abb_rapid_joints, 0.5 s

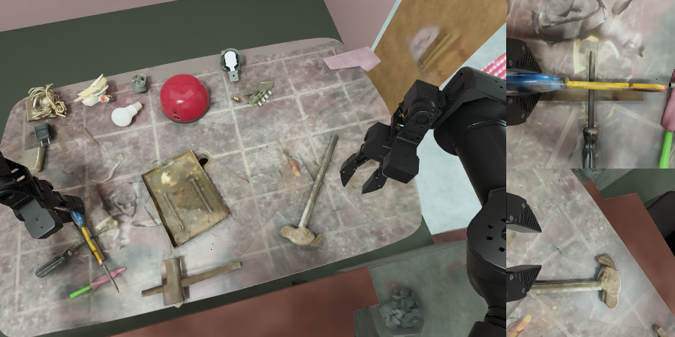R joints -95 -56 129 -37 -39 -76 94, 405 -450 119, -26 20 -95, 60 80 0, 42. L joints -94 32 -118 -43 -4 -51 -62, 528 283 35, 0 0 -100, -42 91 0, 24. Camera 275 -156 774, 33 -8 -94, -24 -97 0
T_ROB_R: MoveAbsJ [-95.4,-55.9,129.2,-37.1,-39.4,-76.5,94.4], vmax, fine, tool0;
T_ROB_R: g_MoveTo 42.2;
T_ROB_L: MoveAbsJ [-93.6,31.6,-118.2,-43.5,-3.8,-51.3,-61.6], vmax, fine, tool0;
T_ROB_L: g_MoveTo 24.2;

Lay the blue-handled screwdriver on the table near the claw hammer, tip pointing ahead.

T_ROB_R: g_MoveTo 43.3;
T_ROB_L: MoveAbsJ [-99.6,34.9,-117.5,-49.6,1.2,-50.3,-68.8], vmax, fine, tool0;
T_ROB_L: g_MoveTo 0.0;
